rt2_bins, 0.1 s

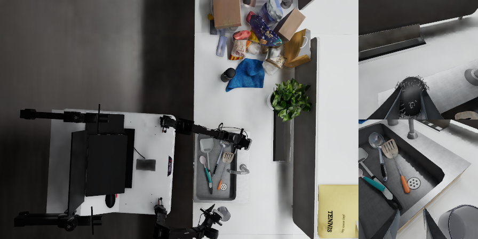R 370 -230 137, 46 68 -57, 81 -59 -3, 35. L 537 193 155, 83 -26 -49, -29 -96 0, 26. Camera 67 349 2000, 2 -1 -100, 100 6 1

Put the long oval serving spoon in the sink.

0 128 103 129 127 129 117 151 128 128 128 128 128 128 255
